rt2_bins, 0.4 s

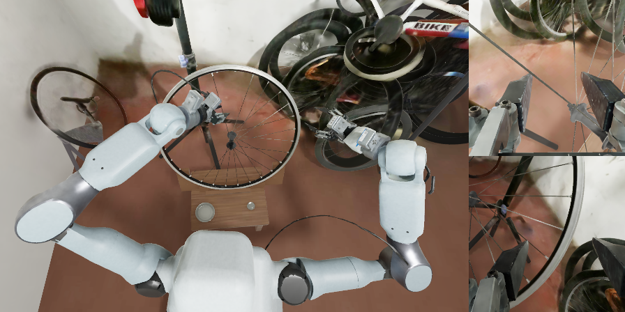R 524 -287 503, 70 59 -40, 70 -45 56, 62. L 584 34 436, 62 -47 -63, -66 -74 -9, 45. Camera 69 -32 1130, 42 2 -91, 5 -100 0

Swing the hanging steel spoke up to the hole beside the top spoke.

0 131 134 129 126 126 131 99 132 108 131 128 128 128 141
